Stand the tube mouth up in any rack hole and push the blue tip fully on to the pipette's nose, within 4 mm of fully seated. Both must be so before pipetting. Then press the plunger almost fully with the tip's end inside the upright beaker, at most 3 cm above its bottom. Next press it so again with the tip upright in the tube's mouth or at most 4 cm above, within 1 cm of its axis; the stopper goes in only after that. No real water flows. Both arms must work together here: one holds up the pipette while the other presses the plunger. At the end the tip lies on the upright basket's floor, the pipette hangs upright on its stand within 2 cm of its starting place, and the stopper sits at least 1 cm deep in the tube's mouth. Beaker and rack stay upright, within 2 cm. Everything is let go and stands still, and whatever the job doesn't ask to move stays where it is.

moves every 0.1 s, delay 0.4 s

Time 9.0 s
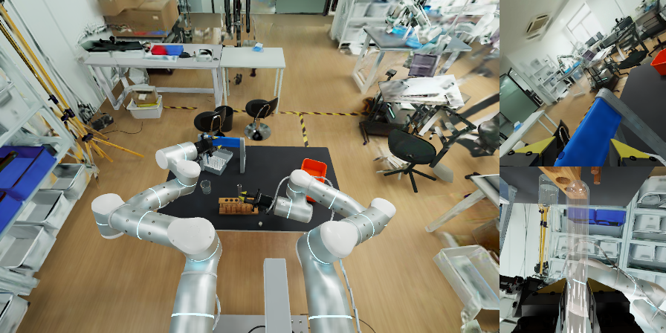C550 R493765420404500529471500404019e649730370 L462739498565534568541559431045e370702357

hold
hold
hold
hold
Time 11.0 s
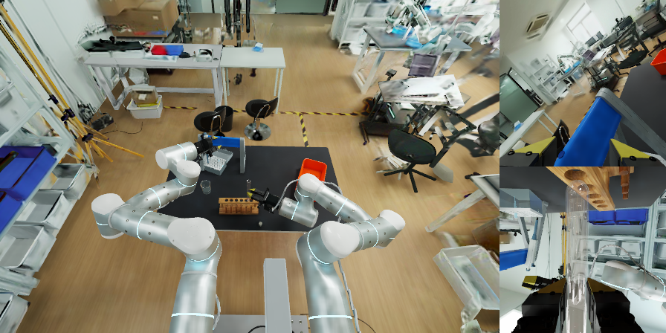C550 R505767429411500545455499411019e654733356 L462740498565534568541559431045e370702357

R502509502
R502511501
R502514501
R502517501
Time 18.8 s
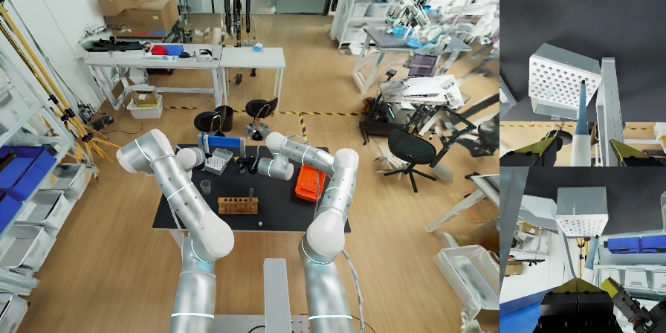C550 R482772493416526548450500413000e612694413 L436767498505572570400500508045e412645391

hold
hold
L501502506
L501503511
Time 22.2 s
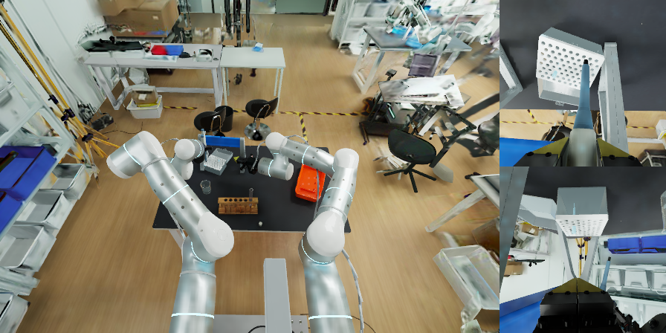C550 R482772493416526548450500413000e612694413 L437757503507572569400502508022e408643386

L510505506503500499490e508506515
L519512509506501498490e513515527
L528522507507502498490e518523536
L529525507508502500490e524528542
L527524507510502502490e529531543
L528524503509502502490e531532541
L525522500508502503490e531529535
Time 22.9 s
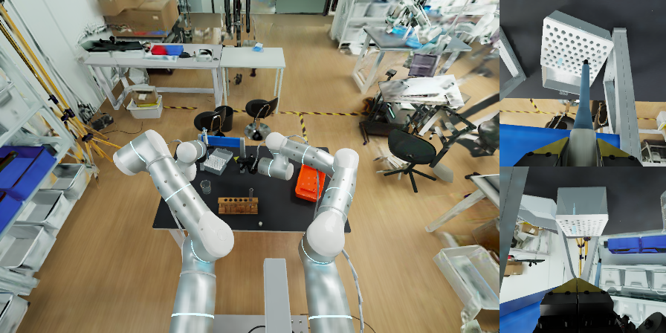C550 R482772493416526548450500413000e612694413 L443757507509564576400505508022e413648393

L518516500507501504490e526524527
L512513499504501503490e517517517
L507509499e509508508
L500504500
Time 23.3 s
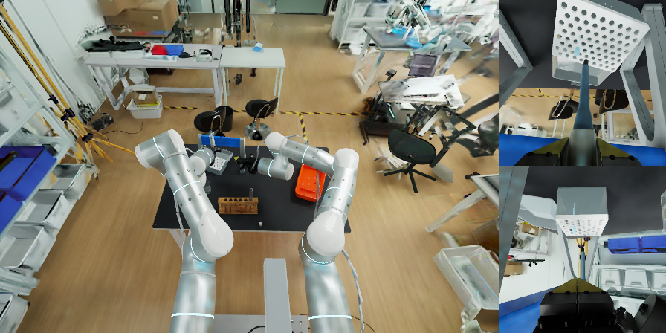C550 R482772493416526548450500413000e612694413 L452762509509550586400503509022e422657405

L498501501
hold
hold
hold
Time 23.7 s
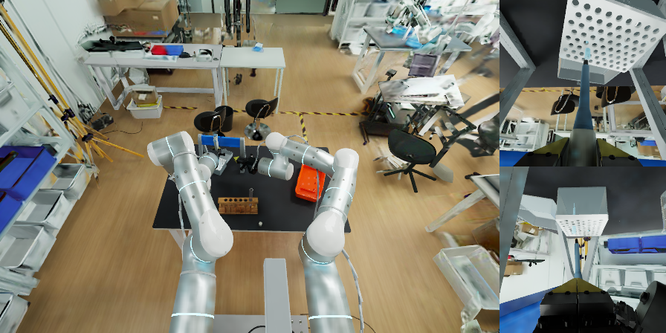C550 R482772493416526548450500413000e612694413 L455765508509548588401500510022e428662411

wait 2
L500501501
L500502503
L501502503
L501503503
L501503503
L501503502
L501504501
L501504500
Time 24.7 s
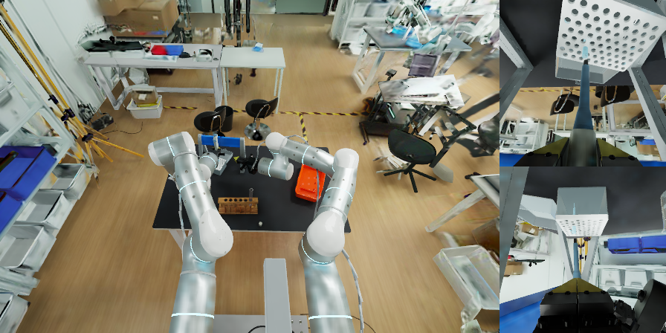C550 R482772493416526548450500413000e612694413 L455765510509547588401500510022e428663411

L501504500
L500504500
L500503500
L500503500
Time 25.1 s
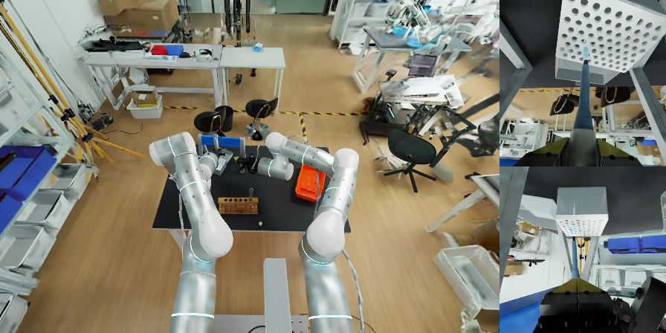C550 R482772493416526548450500413000e612694413 L456767510509547588401500510022e429664412

L500503500
L501504500
L501504500
L501504500
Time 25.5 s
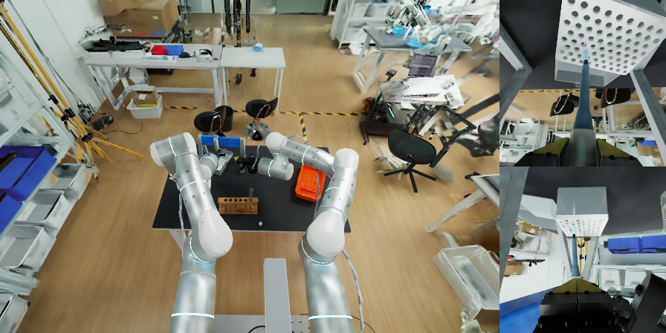C550 R482772493416526548450500413000e612694413 L455768510509547588401500510022e429665413

L500504500
L500504500
L500504500
L500505500
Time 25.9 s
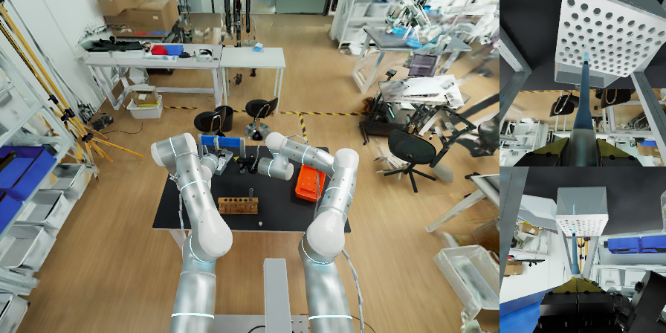C550 R482772493416526548450500413000e612694413 L456769510509547588401500510022e429666413

L500505500
L500500500
L500500500500500500490
hold
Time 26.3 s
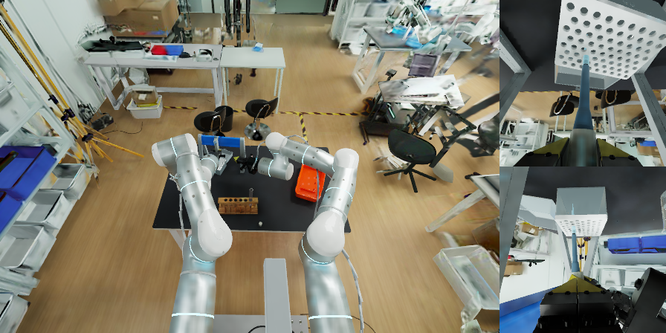C550 R482772493416526548450500413000e612694413 L455770510509547588401500510022e430667414

hold
L500481500
L500462500
L500442500
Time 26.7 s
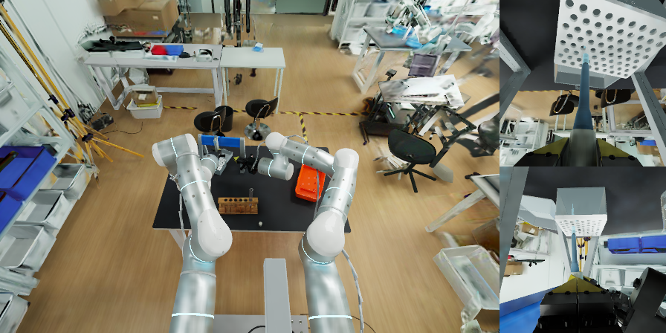C550 R482772493416526548450500413000e612694413 L455770511509547588401500510022e429665413

L502436500
L500446484501503498490
L496458468502506498490
L487468460501506498490
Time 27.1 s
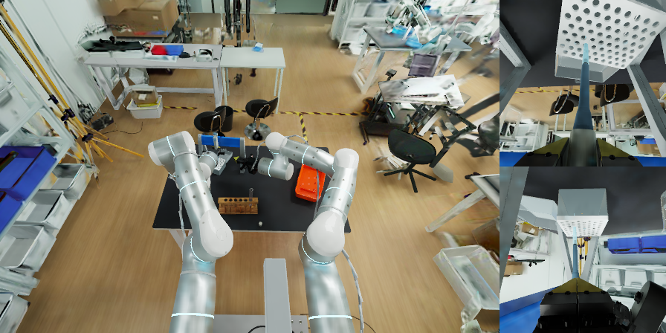C550 R482772493416526548450500413000e612694413 L455759511508548587401498510022e426658408

L483470460500506499490
L480468460500506499490
L480466461501505499490
L485473478502502499490e468497452
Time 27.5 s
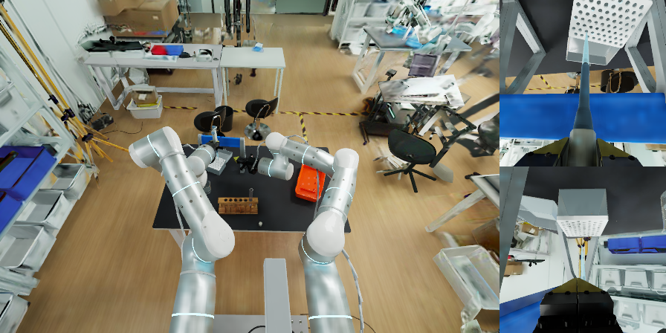C550 R482772493416526548450500413000e612694413 L455743501517547587402500519022e415646392

L492484493
L500495499
L503499499
L502499499
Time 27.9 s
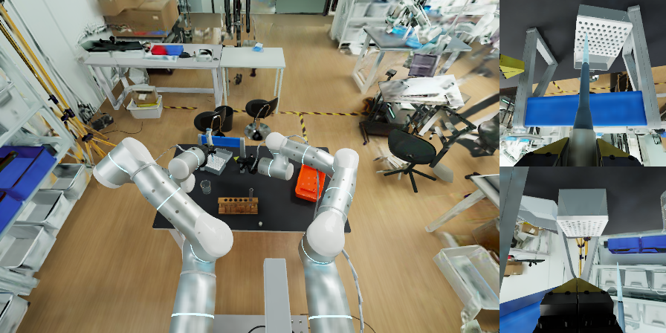C550 R482772493416526548450500413000e612694413 L448733487523547585404499526022e398642373

hold
hold
hold
hold
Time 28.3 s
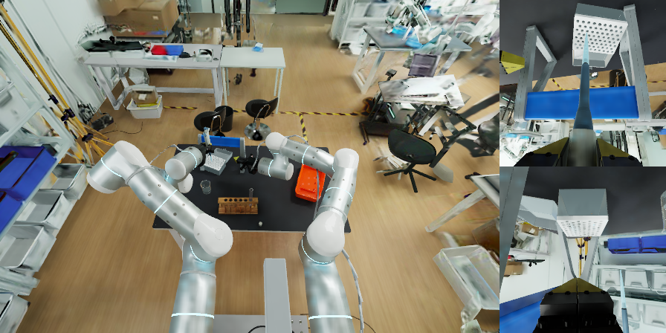C550 R482772493416526548450500413000e612694413 L448733487523547585404500527022e396642370

L492510484e494503495
L476533448498500502490e481511480
L464553417495499502490e470518466
L471549422493498500490e474515468
L483527458495498499490e488506482
L493508488
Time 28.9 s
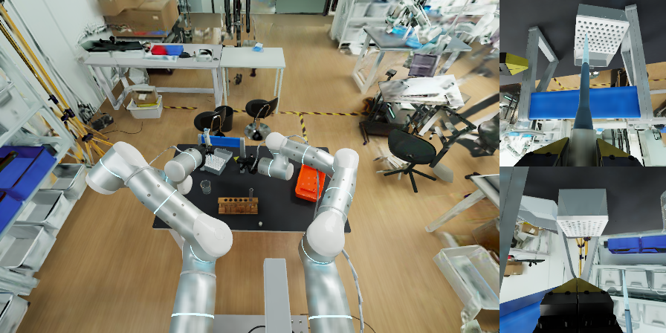C550 R482772493416526548450500413000e612694413 L446736480524546585404498529022e393644367

L497501499
L497501500
L497501500
hold
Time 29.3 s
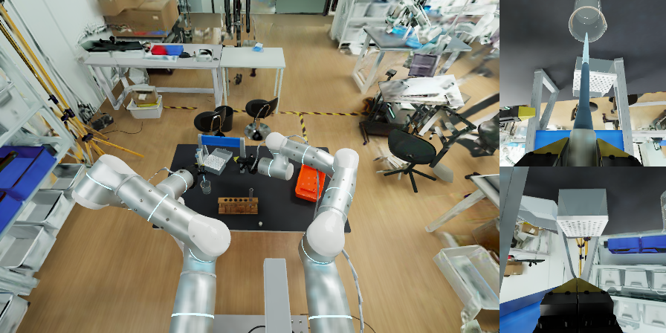C550 R482772493416526548450500413000e612694413 L439748460524551583404500528022e386648360

hold
hold
hold
hold
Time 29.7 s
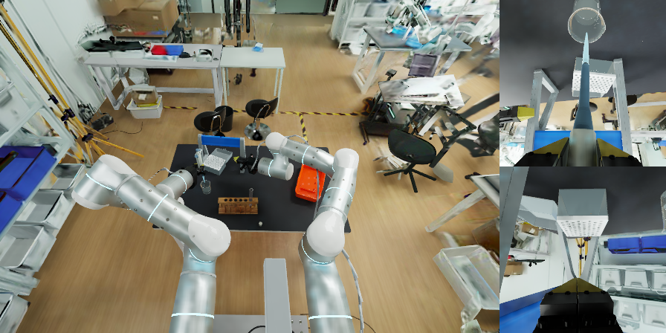C550 R482772493416526548450500413000e612694413 L438749461523550583404499527022e386653364

hold
L499514501e498511513
L499544502500499499490e494538538
L504568502e495559557
L512563499497502501490e501550551
L509534498498503502490e504523526
L503511499
L499502500
hold
